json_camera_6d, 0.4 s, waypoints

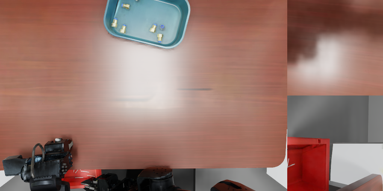R -204 316 940, -87 3 50, -8 -99 -8, 4. L -245 158 850, -1 -12 99, -11 -99 -12, 0. Camera 855, 1 7 -100
{"right": {"position": [-0.204, 0.316, 0.940], "rotation": [-0.493, 0.106, -0.863, -0.082, -0.994, -0.075], "gripper": 0.004}, "left": {"position": [-0.245, 0.158, 0.850], "rotation": [-0.994, 0.111, 0.004, -0.110, -0.986, -0.124], "gripper": 0.000}}

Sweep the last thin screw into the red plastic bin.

{"right": {"position": [-0.204, 0.316, 0.939], "rotation": [-0.493, 0.105, -0.864, -0.080, -0.994, -0.075], "gripper": 0.000}, "left": {"position": [-0.243, 0.173, 0.853], "rotation": [-0.994, 0.112, 0.006, -0.112, -0.986, -0.127], "gripper": 0.000}}
